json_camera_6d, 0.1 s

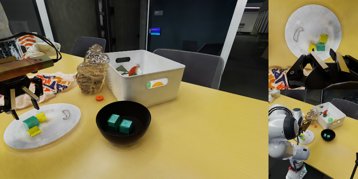R -348 71 427, -1 88 48, -49 42 -77, 57. Camera 332, 1 -88 -47
{"arm": {"position": [-0.348, 0.071, 0.427], "rotation": [0.873, 0.238, -0.425, -0.487, 0.415, -0.768], "gripper": 0.057}}

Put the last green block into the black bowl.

{"arm": {"position": [-0.348, 0.095, 0.439], "rotation": [0.875, 0.236, -0.422, -0.484, 0.409, -0.774], "gripper": 0.056}}
